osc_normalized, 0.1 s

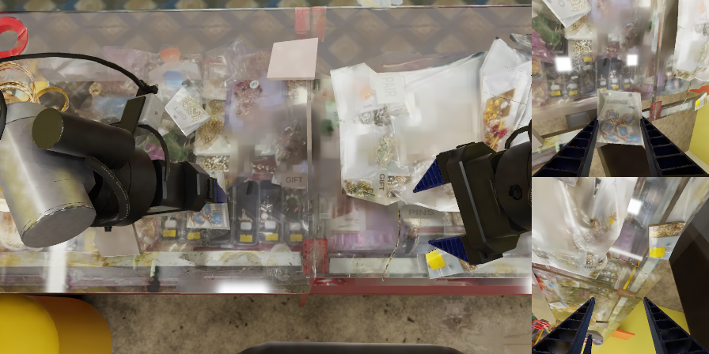R 297 -164 103, 4 37 -93, -95 -27 -15, 63. L 320 113 85, 13 -42 -90, 2 -90 43, 52. Camera 154 4 893, 24 4 -97, 0 -100 -4

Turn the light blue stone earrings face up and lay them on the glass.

[-0.045, -0.048, -0.048, -0.119, 0.006, 0.005, -0.20, -0.051, 0.027, -0.047, 0.109, 0.022, 0.009, 0.30]
